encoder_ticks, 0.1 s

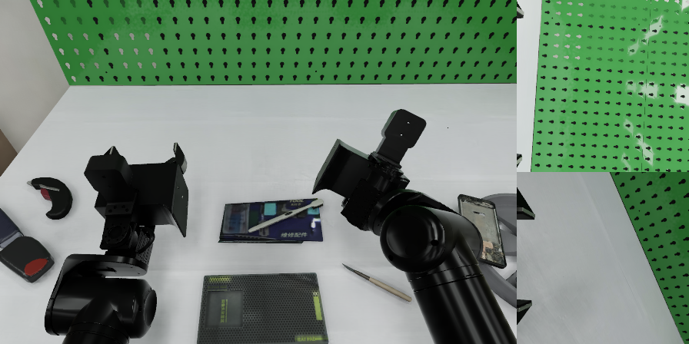R joints -10 -1 12 -97 -38 32 -45, 591 -192 136, 82 -23 -53, -40 -88 -25, 75. L joints -5 3 -3 -78 6 -18 5, 593 224 198, 99 3 16, 2 -100 4, 108. Camera 131 26 580, 70 -2 -71, -2 -100 1
1933,2037,2183,947,1611,2417,1531,75,1994,2086,2016,1159,2117,1846,2108,108

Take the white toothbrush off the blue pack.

1883,2042,2214,993,1490,2397,1400,75,1994,2086,2016,1159,2117,1846,2108,108
